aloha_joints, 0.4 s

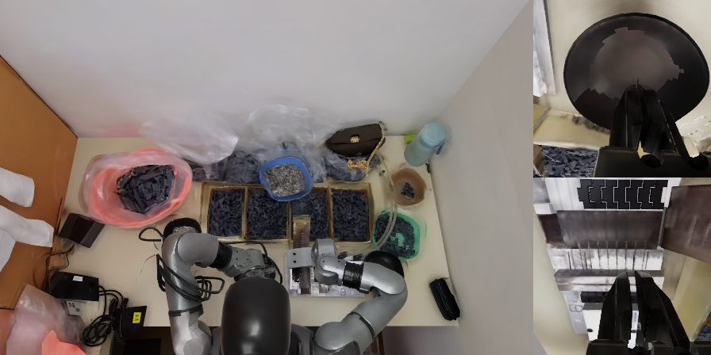R joints -66 -57 68 -32 -2 72 70, 218 -146 38, -2 -2 -100, 100 2 -2, 5. L joints -122 34 -124 -28 -18 18 -42, 190 34 46, 0 1 -100, -23 97 1, 1. Camera 26 -4 1120, 39 1 -92, 3 -100 0
[-2.128, 0.595, -2.166, -0.493, -0.306, 0.307, -0.740, 0.01, -1.155, -1.002, 1.179, -0.560, -0.038, 1.255, 1.214, 0.06]

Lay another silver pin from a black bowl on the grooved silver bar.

[-2.190, 0.607, -2.100, -0.483, -0.375, 0.263, -0.810, 0.00, -1.198, -1.057, 1.144, -0.611, -0.015, 1.268, 1.265, 0.06]
